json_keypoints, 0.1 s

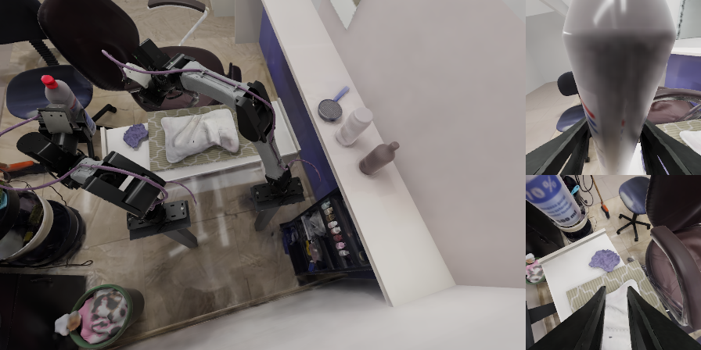R 355 181 230, 31 59 -75, 89 -46 1, 24. L 302 388 261, 100 -8 -3, -8 -98 -16, 52. Camera -255 7 888, 35 -20 -91, -25 -96 12
{"right": {"points": [317.8, 111.0, 319.7, 335.2, 191.5, 229.7, 374.3, 171.5, 230.1]}, "left": {"points": [182.6, 397.8, 264.6, 299.1, 352.7, 254.8, 305.2, 424.0, 266.4]}}

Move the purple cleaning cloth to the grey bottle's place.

{"right": {"points": [312.7, 147.7, 286.0, 336.7, 219.7, 190.4, 375.5, 196.3, 193.3]}, "left": {"points": [158.7, 411.2, 225.7, 277.9, 398.2, 208.6, 277.0, 430.9, 208.7]}}
